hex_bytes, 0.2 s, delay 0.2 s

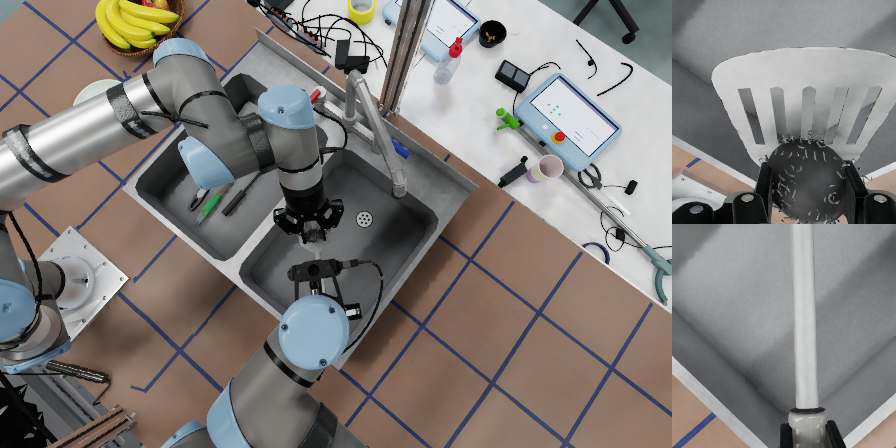R -23 685 -61, 0 100 -2, 99 0 17, 20. L -50 697 100, 7 88 -47, 99 0 15, 39. Camera 976, -1 98 18, 100 1 0

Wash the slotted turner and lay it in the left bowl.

800800800800800800FFF85A8057AE800800800FFF
